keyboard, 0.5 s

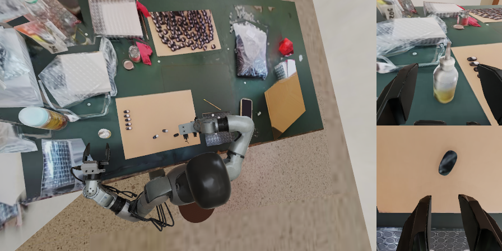R 253 802 75, 0 100 1, -19 0 98, 26. L -173 728 -15, 3 14 99, 100 -2 -3, 61. Camera 847, 28 95 10, 96 -28 0

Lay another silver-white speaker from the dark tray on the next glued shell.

R> d55 w5 i1 e2
